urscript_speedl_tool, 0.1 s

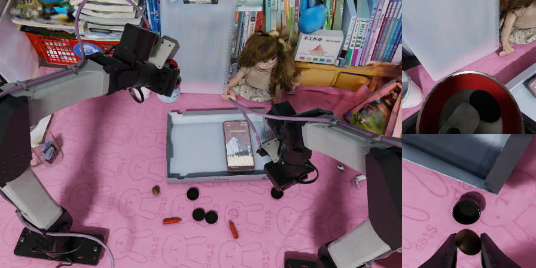R 204 776 399, 0 100 0, 89 0 46, 20. L -89 642 645, 38 68 63, 85 1 -53, 64. Camera 834, 0 81 58, 100 0 0

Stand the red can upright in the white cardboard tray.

speedl(in_tool([0.000, 0.000, 0.000, 0.00, 0.00, 0.00]), a=5) # right
rq_move(234) # right
speedl(in_tool([-0.081, 0.168, 0.025, -0.32, 0.01, 0.29]), a=5) # left
rq_move(95) # left
